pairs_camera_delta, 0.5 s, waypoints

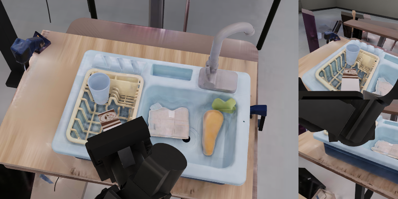R -63 86 733, -37 -59 72, 91 -38 16, 56. Camera 786, 0 -52 -85

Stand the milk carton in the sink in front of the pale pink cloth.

position x=+0 y=-9 z=+19 rotation rx=-1.5 ry=+0.4 rz=+1.9 grip=-1
